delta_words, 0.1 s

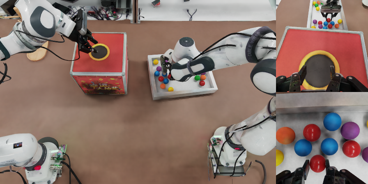R 243 976 523, 0 100 0, -10 0 100, 35. L -209 699 542, 57 82 6, 10 0 -99, 52. Camera 1027, 2 92 38, 100 -2 0

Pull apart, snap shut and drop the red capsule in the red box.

R up 34 near 1 tipaway 0 close 34 L right 1 up 28 tipaway 0 open 1
